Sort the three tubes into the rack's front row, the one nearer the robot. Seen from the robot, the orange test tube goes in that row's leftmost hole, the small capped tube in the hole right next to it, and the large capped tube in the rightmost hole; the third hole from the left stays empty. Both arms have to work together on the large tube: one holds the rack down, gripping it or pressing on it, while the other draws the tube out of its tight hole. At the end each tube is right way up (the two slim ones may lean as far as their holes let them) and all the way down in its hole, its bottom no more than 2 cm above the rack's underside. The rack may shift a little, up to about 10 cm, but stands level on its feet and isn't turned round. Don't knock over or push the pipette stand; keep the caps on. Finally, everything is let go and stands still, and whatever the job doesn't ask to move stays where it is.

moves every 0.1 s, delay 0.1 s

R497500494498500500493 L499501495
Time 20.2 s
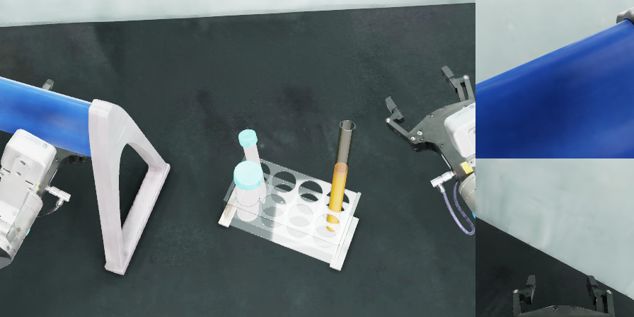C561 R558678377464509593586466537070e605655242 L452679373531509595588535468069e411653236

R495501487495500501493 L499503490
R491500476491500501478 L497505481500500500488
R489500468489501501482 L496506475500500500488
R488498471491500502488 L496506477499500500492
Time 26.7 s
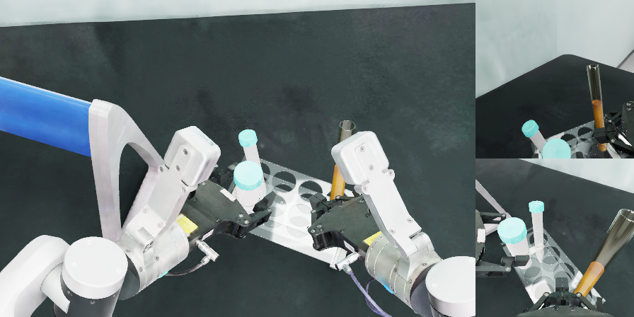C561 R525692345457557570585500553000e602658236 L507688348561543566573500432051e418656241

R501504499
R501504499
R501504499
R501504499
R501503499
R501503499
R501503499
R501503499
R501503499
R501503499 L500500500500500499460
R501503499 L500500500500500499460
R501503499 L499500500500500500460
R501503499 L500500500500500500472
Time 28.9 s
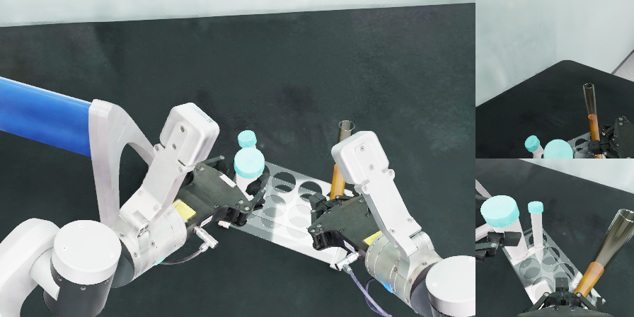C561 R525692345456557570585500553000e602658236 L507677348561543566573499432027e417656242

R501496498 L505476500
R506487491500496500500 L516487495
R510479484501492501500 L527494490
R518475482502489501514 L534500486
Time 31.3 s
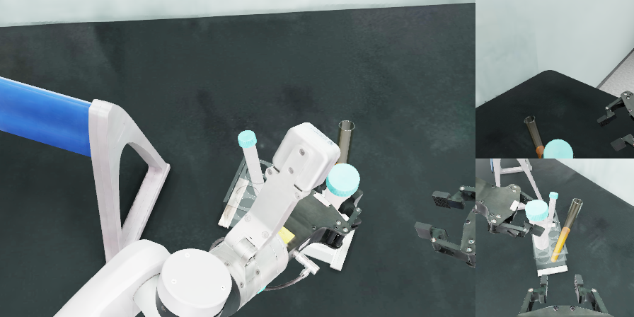C561 R555673331429553545554501584037e632625229 L532671338562542566573500432027e433662244

R498496501
R499496501
R499497500
R499498500
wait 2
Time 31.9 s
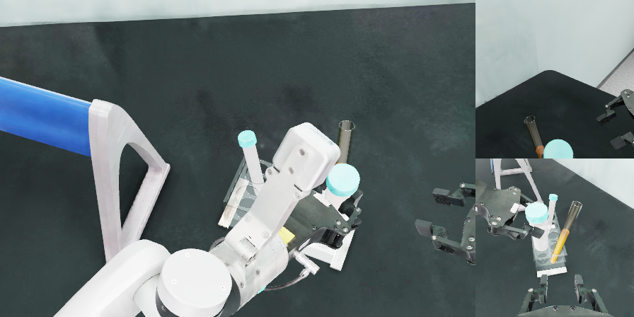C561 R555673332428553546554501584037e632625229 L532671338562542566573500432027e433662244

hold
L500504500
L500507500
L500516500
L500524499
L499531499
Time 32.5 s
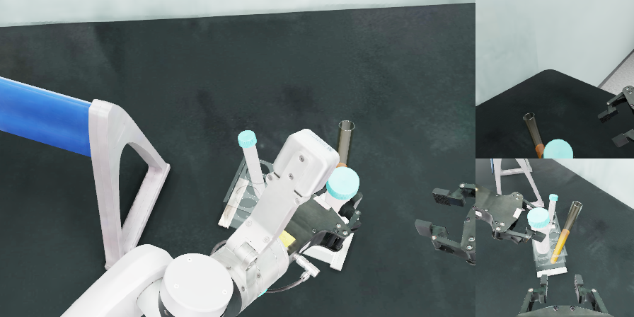C561 R555672332428553546554500584037e632625229 L532675338562542567573500432027e432662244

L499531499
L498531498
L499523499
L499515499
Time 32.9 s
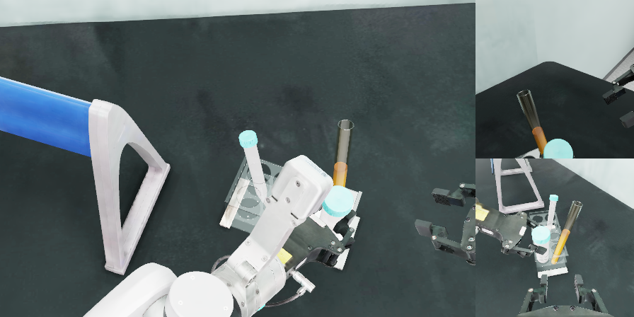C561 R555672332428553546554500584037e632625229 L532685338561542567573500432027e432662242

L499509499
L500503500500500500517
L500501500500500500517
L500500500500501499515
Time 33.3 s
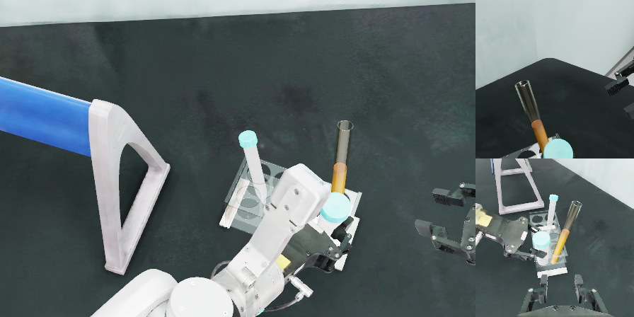C561 R555672332428553546554500584037e632625229 L532689338561543567574500432034e432662241

hold
hold
hold
hold
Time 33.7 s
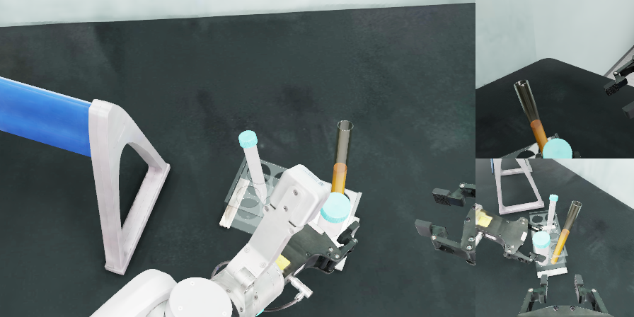C561 R555672332428553546554500584037e632625229 L532689338562542566573500432043e432662241

L496496496
L493493492
L484488487499499500500
L477485485499497499500
R496500504499503501500 L471488498497494495500
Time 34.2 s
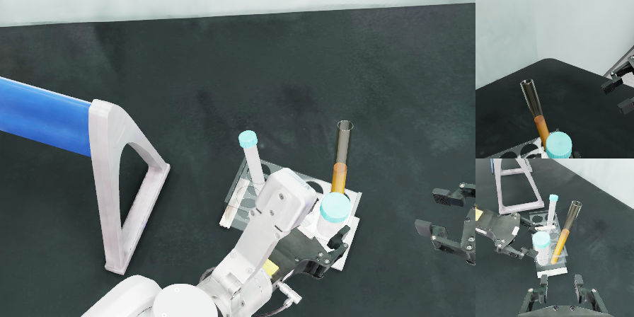C561 R555672332428553546554500584037e632625229 L527685335561542567574499433043e428662238

R491500508498505502500 L469496511494491493500
R492499506499503502500 L478499512496493496500
R487497512498506504500 L481500514495493496500
R482498519496510506500 L478502519494491493500
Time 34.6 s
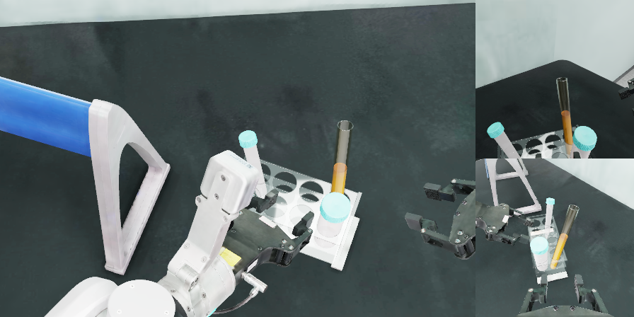C561 R552673334430552548559504581037e630629231 L517683338558542570580490440043e425661234

R480497517497508507500 L478502520495491494500
R479497519497509507500 L478504520494491494495
R478499524495512507500 L476503523493490492495
R480498518496509506500 L480503519495492494500
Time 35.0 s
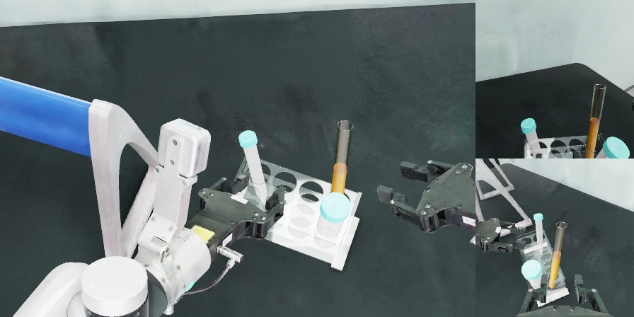C561 R546672341432550554567512573037e625638234 L510684345554543573584479450042e427662233

R482499516498506504500 L490503517497494497500
R485502516498505503500 L497503517498496498500
R485503514498504503500 L499502517498497497500
R493502509 L499501510
